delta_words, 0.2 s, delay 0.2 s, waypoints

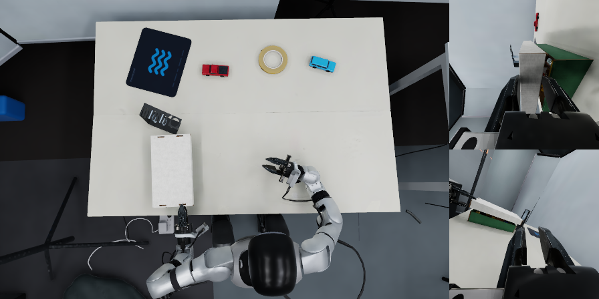R 145 1080 70, -94 -25 25, 34 -46 82, 22. L -154 1135 -84, -6 0 100, 0 100 0, 34. Camera 1222, 0 99 11, 100 0 0

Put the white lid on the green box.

R right 1 tipaway 0 L left 1 down 3 near 2 tipnear 1 cw 1 close 34
